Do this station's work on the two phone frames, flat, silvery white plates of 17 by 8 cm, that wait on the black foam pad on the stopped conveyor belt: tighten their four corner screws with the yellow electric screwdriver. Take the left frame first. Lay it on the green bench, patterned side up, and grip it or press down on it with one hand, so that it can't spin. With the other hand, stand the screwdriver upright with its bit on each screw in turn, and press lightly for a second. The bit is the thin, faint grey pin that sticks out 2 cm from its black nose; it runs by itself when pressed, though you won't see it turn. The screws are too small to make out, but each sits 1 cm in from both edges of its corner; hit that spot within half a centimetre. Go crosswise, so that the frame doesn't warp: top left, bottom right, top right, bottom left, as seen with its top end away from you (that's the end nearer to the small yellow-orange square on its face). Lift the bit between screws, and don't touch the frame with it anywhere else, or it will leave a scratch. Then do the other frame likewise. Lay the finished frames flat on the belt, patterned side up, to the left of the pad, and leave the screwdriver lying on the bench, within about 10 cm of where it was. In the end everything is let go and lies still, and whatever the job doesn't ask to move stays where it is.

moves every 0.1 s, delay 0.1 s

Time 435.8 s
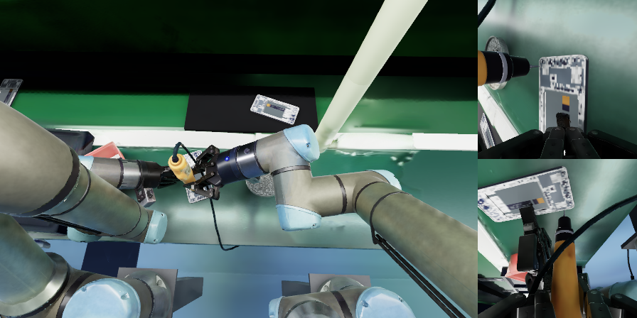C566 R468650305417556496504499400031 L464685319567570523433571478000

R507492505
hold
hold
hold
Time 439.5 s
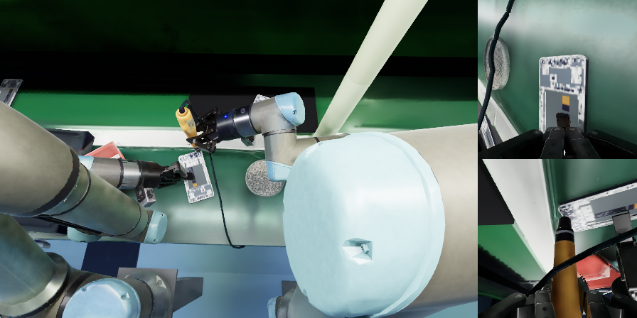C566 R465658341416554510489500401031 L464685319567570523433571478000

R500502501
R500502501
R500500500
hold
hold
hold
R500501500
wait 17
R500492500
R500483500
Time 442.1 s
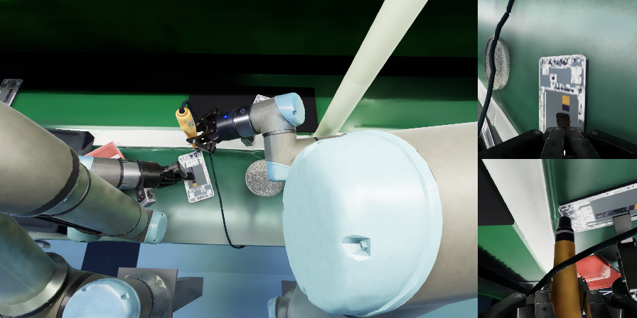C566 R465659341416554510489500401031 L464685319567570523433571478000

R500484500
R500491501
R500498501
R500498501
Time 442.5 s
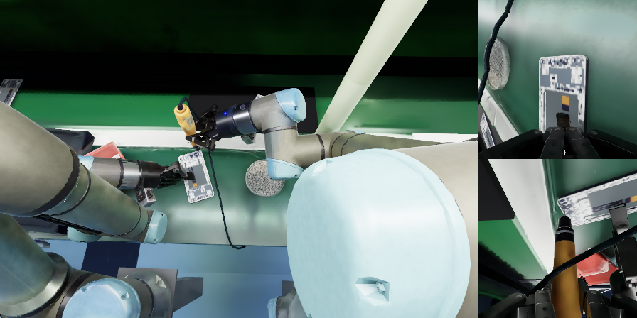C566 R465655341417554509489500401031 L464685319567570523433571478000

R500498501
R500498501
R500498501
R500498501
R502498501
R508496501
R517495501501501499490
R526493500501501498490
R534492498501502497490
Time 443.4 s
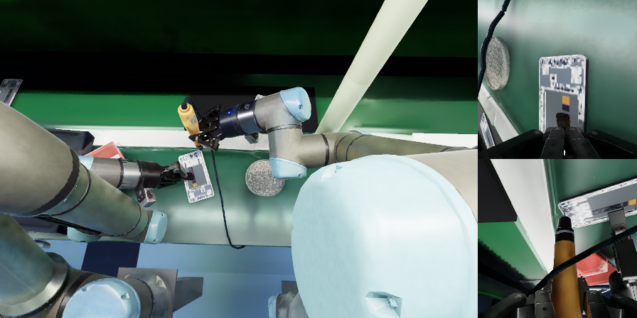C566 R468654341417555510488500401031 L464685319567570523433571478000

R541491495500502496490
R545491491500502496490
R548492486500502496490
R548493480500502497490
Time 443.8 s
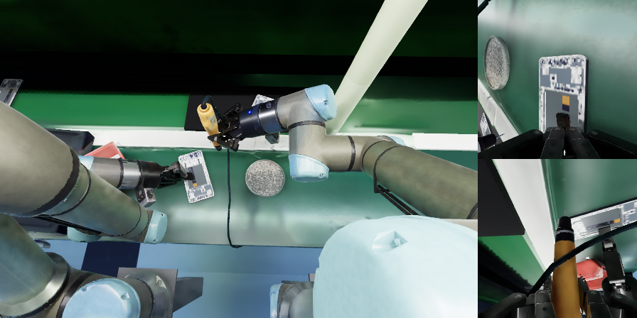C566 R483652339420559512486501401031 L464685319567570523433571478000

R548494474499502498490
R545495469
R541497465499501499490
R535498461
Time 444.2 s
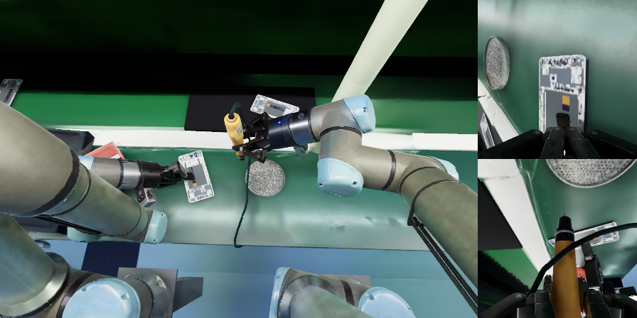C566 R500650329422561513484500401031 L464685319567570523433571478000

R529500459
R523501458500500501490
R517502459500501502490
R511502461500501503490
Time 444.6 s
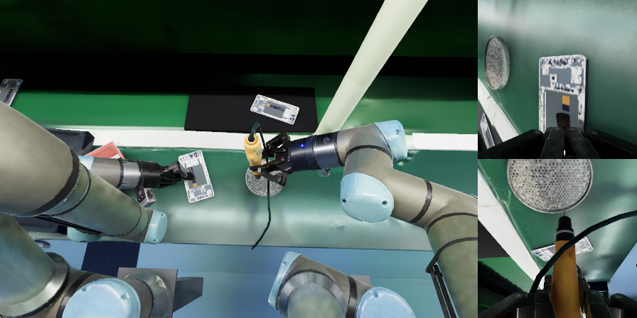C566 R510650314422561513484499401031 L464685319567570523433571478000

R506503464501501504490
R502504469501500504490
R499504473501501504490
R497503478501501504490
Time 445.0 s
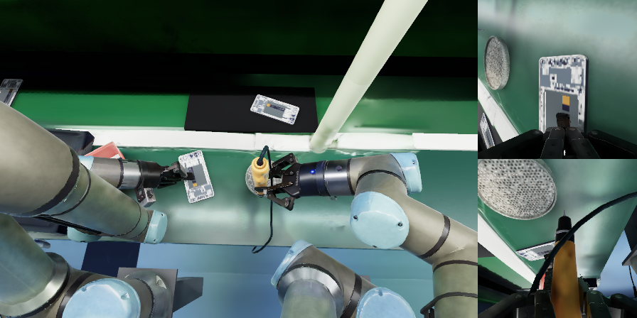C566 R512651301419557514483499402031 L464685319567570523433571478000

R496503482501501503490
R497502488501500502490
R498501493
R499500497 L499501499
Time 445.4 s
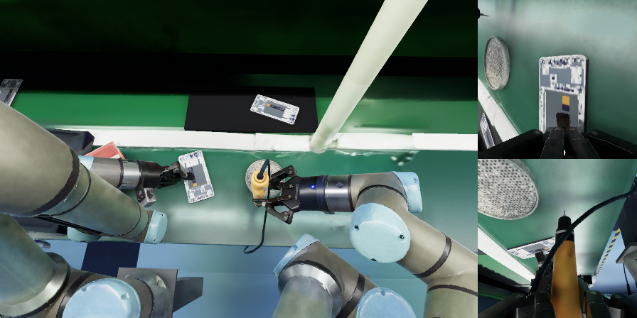C566 R511652295418555515482500402031 L464685319567570523433571478000

hold
L499502499
hold
hold
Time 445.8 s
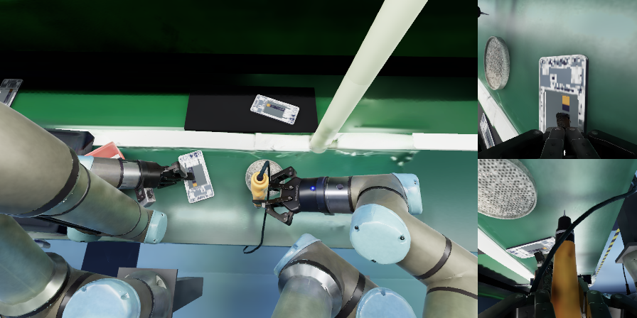C566 R511652295418555515482500402031 L464685319567570523433571478000

L499501499
L499501499
L499502499
L499502499
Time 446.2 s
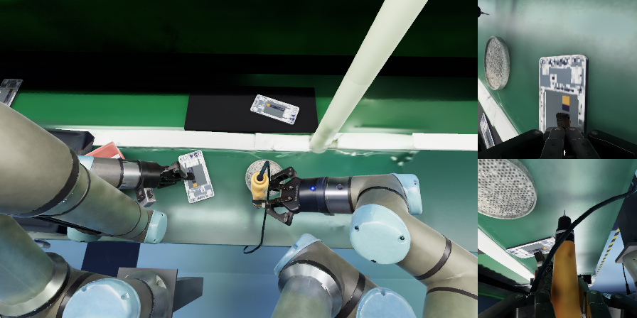C566 R511652295417554515482500402031 L464685319567570523433571478000

hold
L499502499
L499498499
L499495499
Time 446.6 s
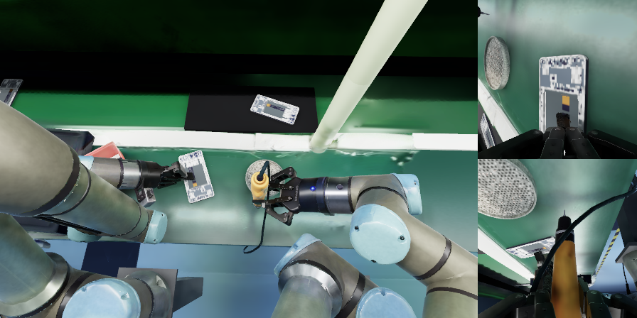C566 R511652295417554515482500402031 L464685319567570523433571478000

L502494500498500507522
L504495501495500514522
L507495502494501519540
L506494502494500520530
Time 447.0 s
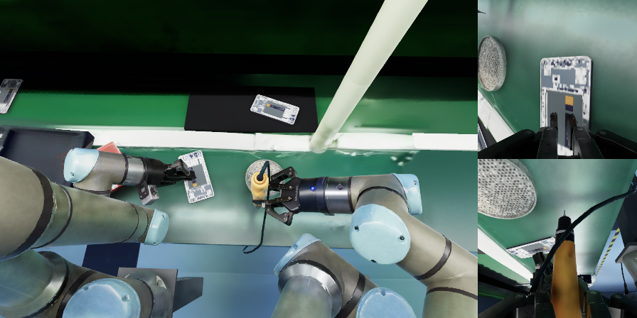C566 R511652295417554515482500402031 L465683319559578520426562475019

L507494502494500520540
L507494502494500520529
L504497502493501519540
L501499500494501519530
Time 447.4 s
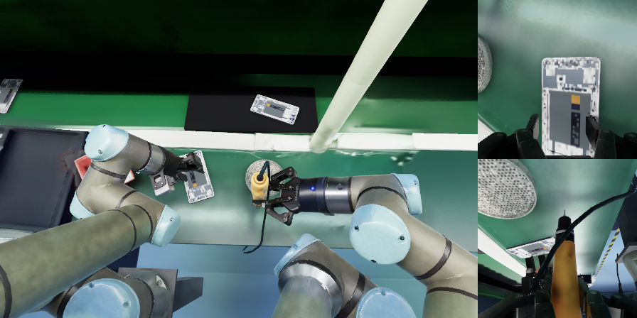C566 R511652295417554515482500402031 L467681320537592513413539471062

L498500500493500519521
L499500499494500520508
L499499500493500520500
L499499499494501519500
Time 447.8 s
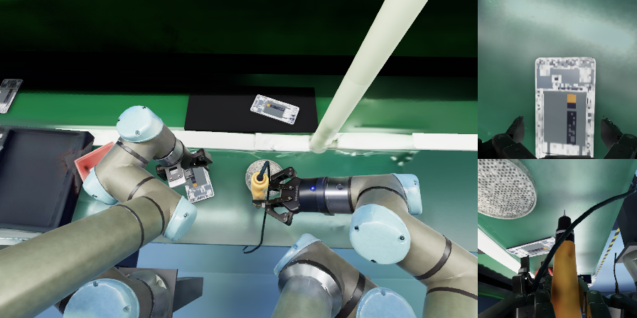C566 R511652295417554515482500402031 L467681320514599504406514469087

L499499500496500512500
L499501500498500505500
hold
hold
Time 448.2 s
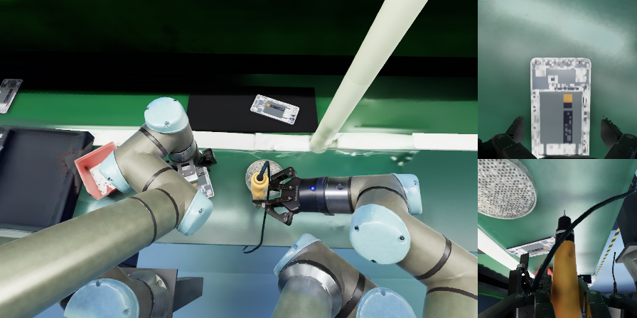C566 R511652295417554515482500402031 L466681320500600500405500469087

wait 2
L500503500
L500506500
L500508500
L499508499
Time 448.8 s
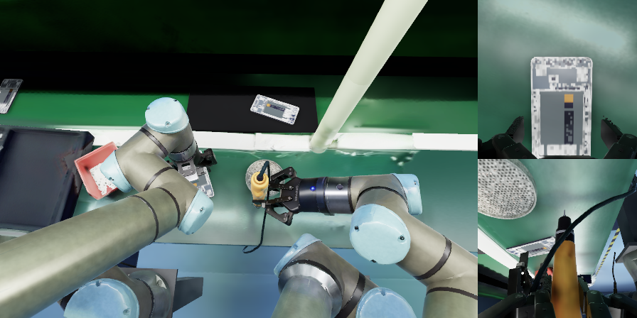C566 R511652295417554515482500402031 L467682320500600500405500469087

L499508500501499500500
L499507500
L500506500
L500505499
